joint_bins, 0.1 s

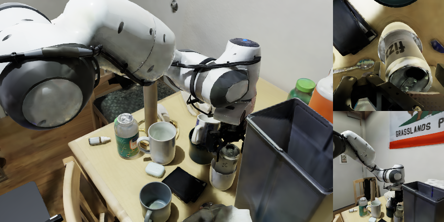R joints -7 39 4 -89 -12 125 113, 686 -63 126, -6 -12 -99, 94 -35 -1, 78. Camera 208 -417 782, 44 62 -65, 81 -58 0

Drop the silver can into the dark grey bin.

128 128 128 128 128 129 128 172
